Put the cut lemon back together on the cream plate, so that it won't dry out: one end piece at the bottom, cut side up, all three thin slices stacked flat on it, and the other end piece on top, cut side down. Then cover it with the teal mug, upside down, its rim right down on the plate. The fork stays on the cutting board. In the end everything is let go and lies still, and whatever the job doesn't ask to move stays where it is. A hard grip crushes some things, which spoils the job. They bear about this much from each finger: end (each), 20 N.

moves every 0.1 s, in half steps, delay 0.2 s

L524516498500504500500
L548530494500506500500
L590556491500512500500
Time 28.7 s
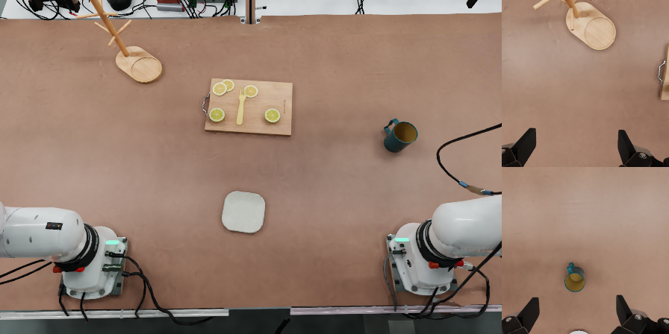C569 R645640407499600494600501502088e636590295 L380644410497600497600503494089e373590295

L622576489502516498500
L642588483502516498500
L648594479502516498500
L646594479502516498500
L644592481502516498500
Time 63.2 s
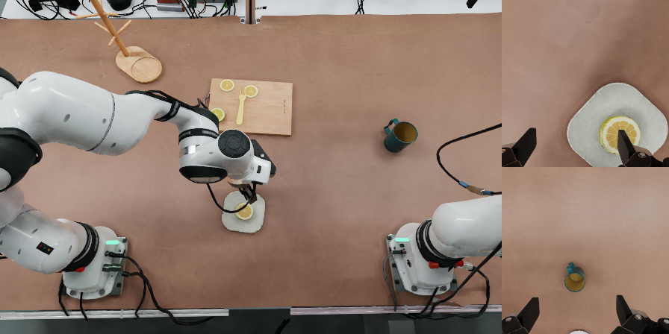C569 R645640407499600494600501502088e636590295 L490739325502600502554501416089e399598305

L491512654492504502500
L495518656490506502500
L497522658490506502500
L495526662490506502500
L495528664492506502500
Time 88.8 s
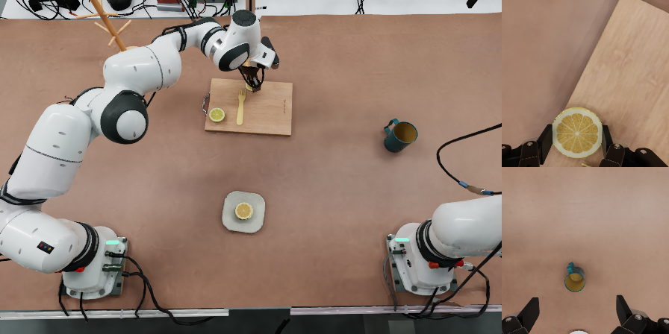C569 R645640407499600494600501502088e636590295 L501753433508599507535504407057e415658344

L483416388502502504490
L467432348500500508490
L451452328498498510490
L441466322500496510490
L437474324500496510490
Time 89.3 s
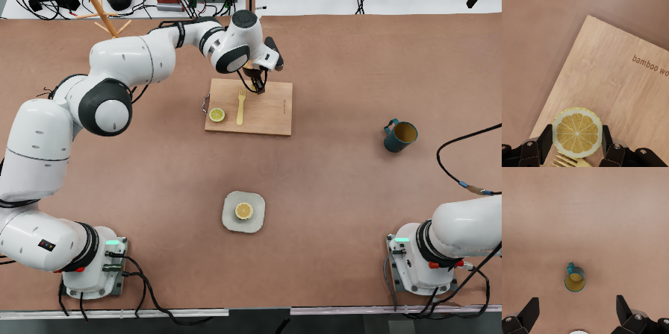C569 R645640407499600494600501502088e636590295 L505744421512599508534504406057e410643343

L435474328500494508490
L439474332502494508490
L441470338502494508490
L443470342504494506490
L447470346504494506490
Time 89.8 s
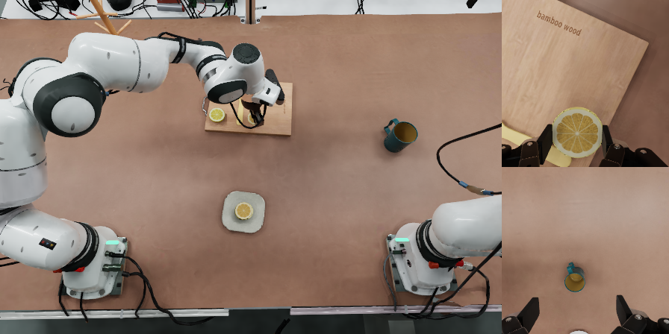C569 R645640407499600494600501502088e636590295 L503744390508600504533501405057e406624335

L449470348504492506490
L451470350504492506490
L455470352504492506490
L459470352504492504490
L463470352504490504490e489432396
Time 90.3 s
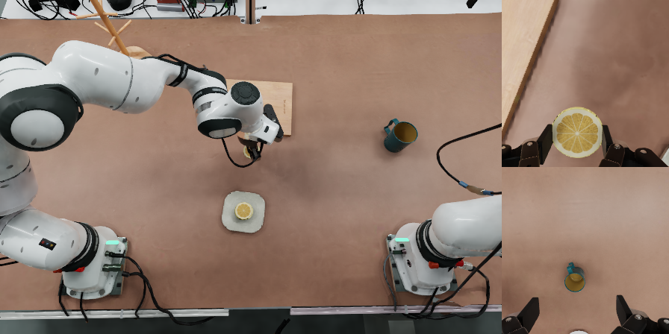C569 R645640407499600494600501502088e636590295 L499743353505600501531499405057e403611323

L463470354504490504490e489436396
L465470356504490504490
L469468358504490502490
L473484386504490500490
L475500412506490500490
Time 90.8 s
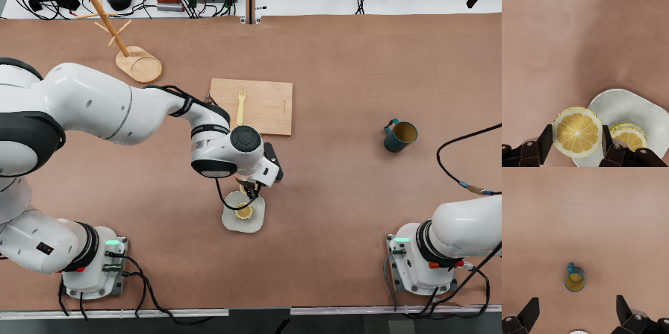C569 R645640407499600494600501502088e636590295 L496743324501600498531498405057e404604312

L480518456506488500490
L486528488506490498490
L494526516506490498490
L500526524506492496490
L504518524504492496490
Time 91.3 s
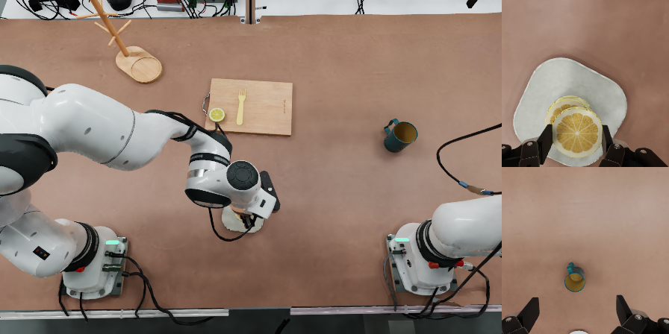C569 R645640407499600494600501502088e636590295 L492746302499600498531498405057e406601305

L506508522504492496490
L506500520504492498490
L506494522504492498490
L508492522506492498490
L508492522506492498490
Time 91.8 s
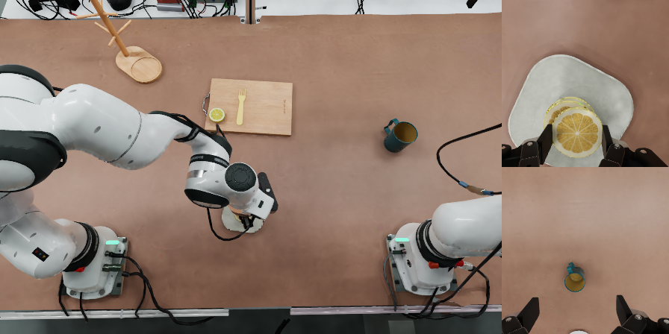C569 R645640407499600494600501502088e636590295 L491750302499600498532498405057e408603307

L508492520506494498490
L506492516504496498490
L504490510
L500492506
L498492504
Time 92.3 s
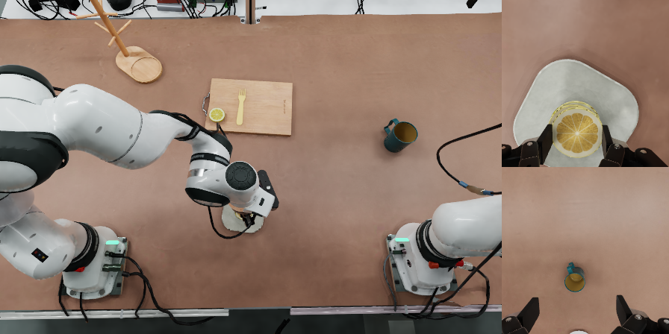C569 R645640407499600494600501502088e636590295 L492750304500600499535499406057e408603306

L496494502
L496496502
L494498500
L494500498
L492502498
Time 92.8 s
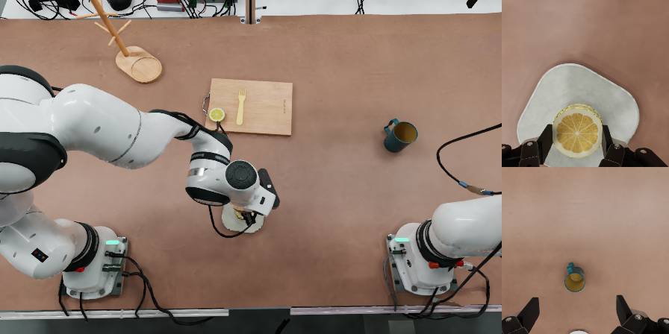C569 R645640407499600494600501502088e636590295 L493749305501600500535499406057e408603306

L492502498
L494502500
L496500500
hold
hold
hold
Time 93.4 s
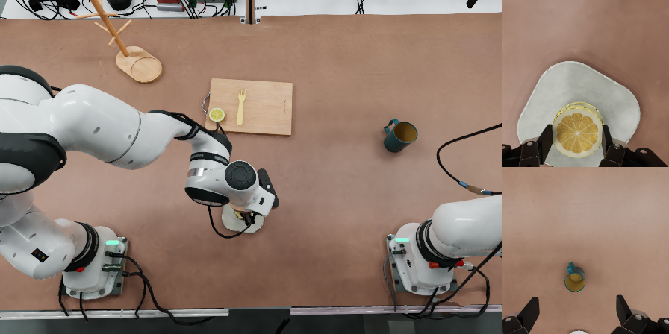C569 R645640407499600494600501502088e636590295 L492749305500600500535500406057e408602306

L500498500500500500514
L500500498500500500510
L500500498500500500533
L500500498500500500523
L498474502500500500520
L498448506500498500507
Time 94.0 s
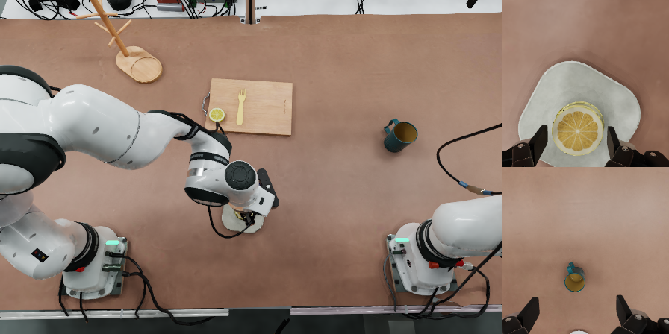C569 R645640407499600494600501502088e636590295 L492749305500600500535500406075e407602305

L486436548500492500500
L469434592500490502500
L455454636498486502500
L447478656496484500500
L447496658494482500500
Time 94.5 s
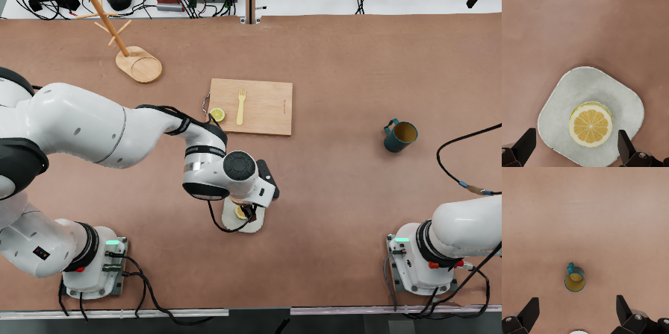C569 R645640407499600494600501502088e636590295 L491741312501600502540501408089e403599303

L449506654494482500500
L457508652494482500500
L467506652492482498500
L473506652492482498500
L475512654490482498500
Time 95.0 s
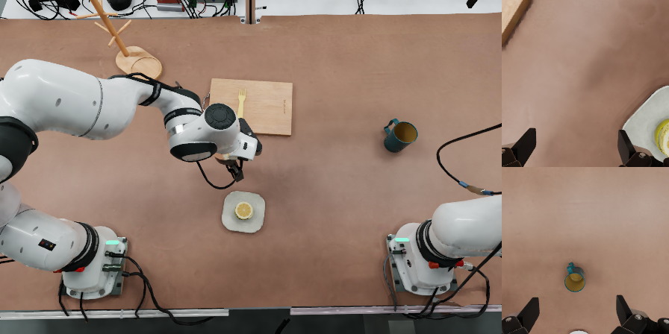C569 R645640407499600494600501502088e636590295 L480738343500600504552503415089e396598306

L477518656488482498500
L479524658488482498500
L479528656488482498500
L479530656488484498500
L485536636488486498500
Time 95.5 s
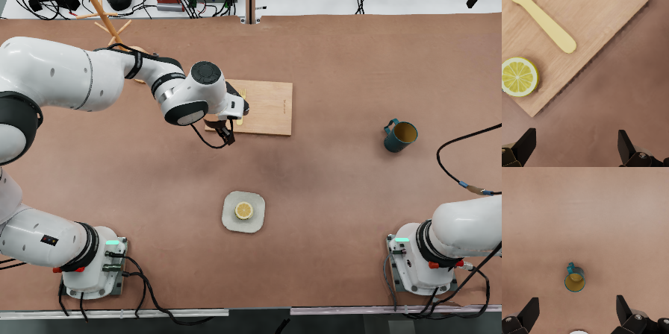C569 R645640407499600494600501502088e636590295 L471736372500600505564504423089e393601314

L489542618488490498500
L498556580488494498500
L504566550490498498500
L508568526490502498500
L508564516492504498500
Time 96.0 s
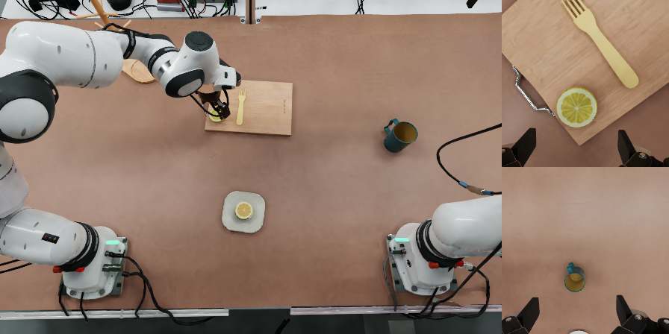C569 R645640407499600494600501502088e636590295 L466738394500600504572503431089e392607324

L508550514494504498500
L508538516496506498500
L508532518498506498500
L508528518498506498500
L508528518
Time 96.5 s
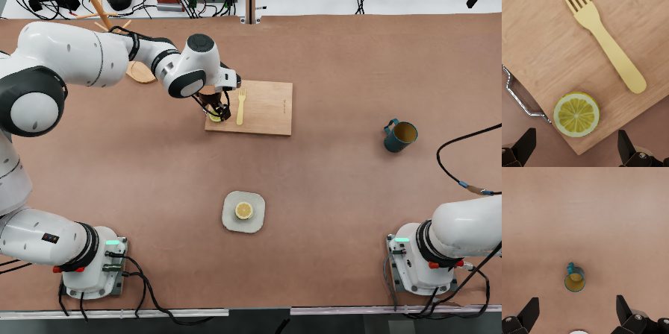C569 R645640407499600494600501502088e636590295 L466743395500600501573501431089e393610328

L508530516
L506528514
L506524510
L504516506
L502506502
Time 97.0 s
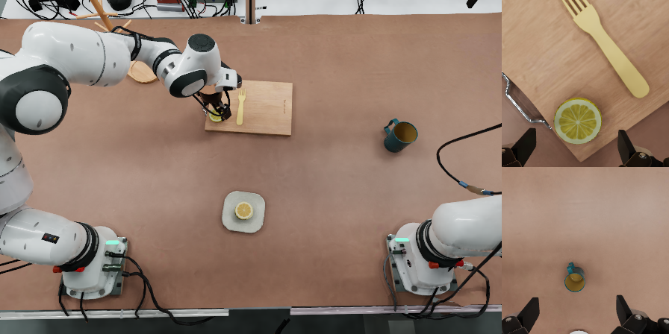C569 R645640407499600494600501502088e636590295 L466745396500600501571500430089e394612330

hold
L496492498
L496490498
L494492496
L494492496
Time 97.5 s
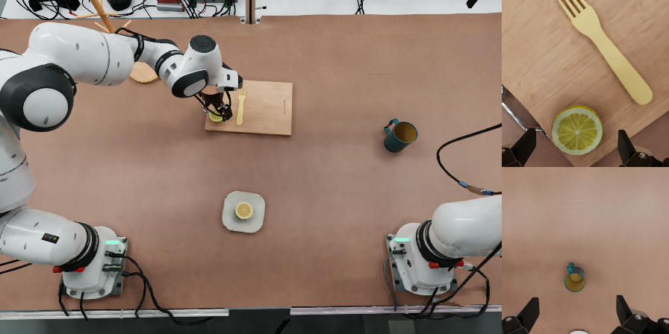C569 R645640407499600494600501502088e636590295 L467748397501600500571499430089e394614332

L496492494
L496492494
L496494494
L494496494
L494498492
L494500492
L494500494
L496500496
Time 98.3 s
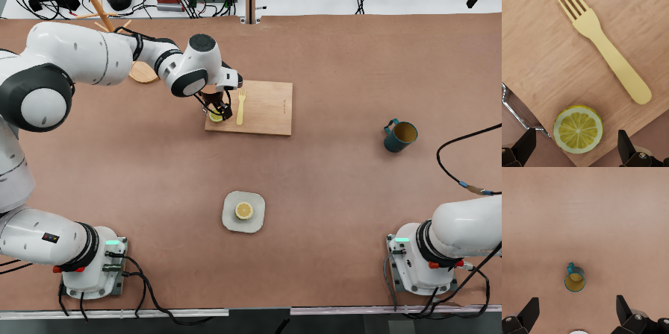C569 R645640407499600494600501502088e636590295 L467747397501600500571499429089e394614332

hold
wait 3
L502516502
L502530502
L504538504
L506544506
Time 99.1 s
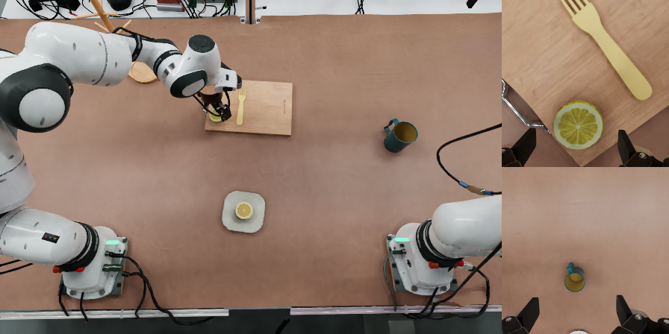C569 R645640407499600494600501502088e636590295 L466747396500600500571500429089e394613331

L508540510
L510534510
L510526512
L512520512
L510516512
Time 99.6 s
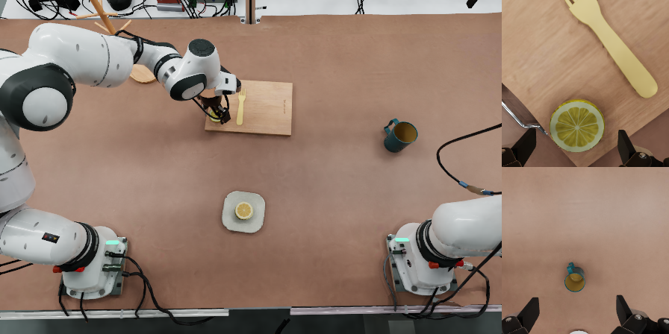C569 R645640407499600494600501502088e636590295 L466750396500600499570499429089e394615332

L510512510
L510506508
L508502506
L506498504
L500498500
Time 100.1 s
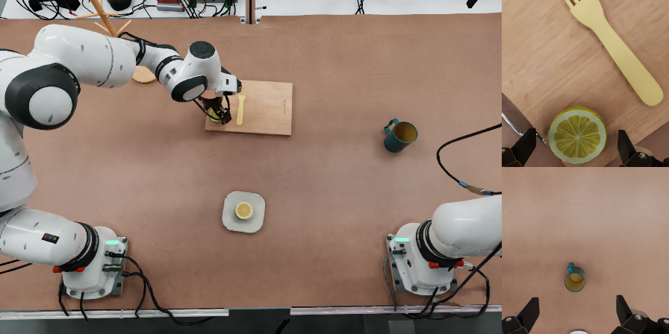C569 R645640407499600494600501502088e636590295 L467753397501600500571499430089e395616334

L496498500
L494498498
L494498498
L496498496
L496498496
L496498496
L496498496
L496498496
L496498496
L498498496
L498498498
hold
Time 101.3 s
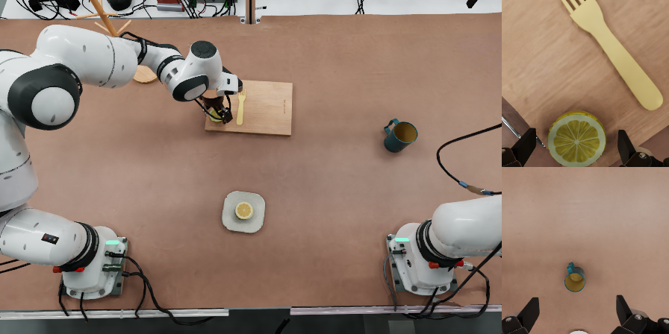C569 R645640407499600494600501502088e636590295 L467753397501600500571500430089e395617334

hold
hold
hold
L500496498500500500483
L500496498500500500483
L500496498500500500484
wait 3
